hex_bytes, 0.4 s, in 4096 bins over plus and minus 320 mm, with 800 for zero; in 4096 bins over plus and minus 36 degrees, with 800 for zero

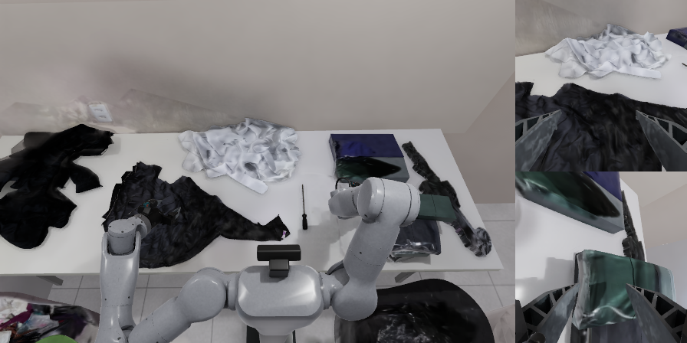R 430 1068 583, 65 65 39, 72 -69 -7, 49. L -359 1040 551, 32 57 76, 93 -1 -38, 83. Camera 1247, -2 83 56, 100 2 0

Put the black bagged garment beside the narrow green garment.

8007FF7DC80080080064C800800800800800800000
